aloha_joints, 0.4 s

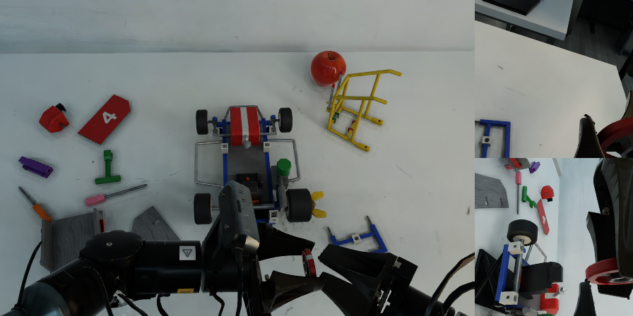R joints 20 56 -21 -63 -37 -31, 225 -87 228, 59 79 -20, 26 6 96, 54. L joints -32 92 -49 75 -55 -69, 234 -63 223, 5 -98 -20, -95 -11 29, 43. Camera 97 23 684, 53 0 -85, -1 -100 0
[-0.562, 1.604, -0.860, 1.312, -0.953, -1.198, 0.43, 0.352, 0.985, -0.360, -1.107, -0.649, -0.550, 0.54]

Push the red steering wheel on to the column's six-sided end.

[-0.562, 1.604, -0.860, 1.313, -0.953, -1.198, 0.00, 0.264, 0.912, -0.335, -1.268, -0.690, -0.412, 0.54]
